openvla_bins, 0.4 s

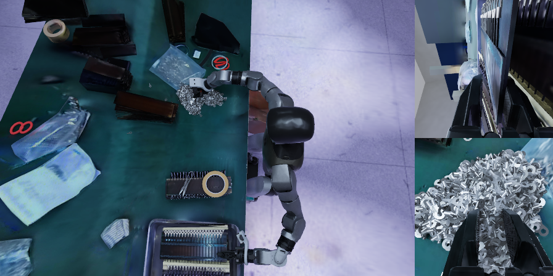R -65 -218 1307, -63 29 72, -8 -95 31, 23. L 50 449 1020, -96 5 27, 27 29 92, 16. Camera 1208, -1 -30 -95

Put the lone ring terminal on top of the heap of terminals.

153 118 100 128 128 128 74 129 131 139 126 172 114 100
